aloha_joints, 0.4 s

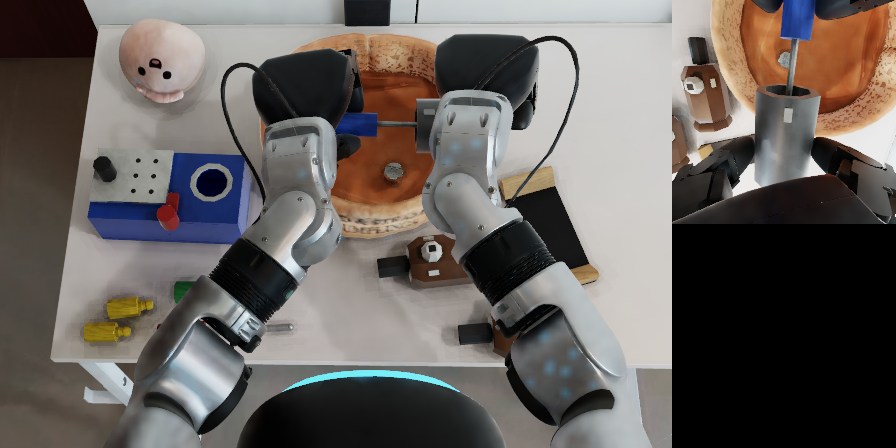R joints -59 -11 35 38 -69 41 36, 429 -87 121, 3 -4 -100, 100 9 2, 47, tips -17 57 128, -18 113 126, -50 44 58. L joints -54 6 -34 31 46 44 -14, 429 25 112, 14 -33 -93, 98 -10 18, 21, tips 8 70 122, 10 97 129, 46 41 54. Camera 1 3 849, 40 4 -92, 3 -100 -3
[-0.944, 0.105, -0.601, 0.548, 0.804, 0.761, -0.241, 0.22, 0.008, 0.070, 0.122, 0.010, 0.097, 0.129, 0.046, 0.041, 0.054, -1.033, -0.191, 0.606, 0.672, -1.197, 0.722, 0.636, 0.50, -0.017, 0.057, 0.128, -0.018, 0.113, 0.126, -0.050, 0.044, 0.058]

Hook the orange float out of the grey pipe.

[-0.907, 0.173, -0.590, 0.492, 0.799, 0.727, -0.263, 0.07, 0.008, 0.070, 0.122, 0.010, 0.098, 0.129, 0.046, 0.041, 0.054, -1.033, -0.191, 0.606, 0.672, -1.197, 0.722, 0.636, 0.00, -0.017, 0.057, 0.128, -0.018, 0.113, 0.126, -0.050, 0.044, 0.058]
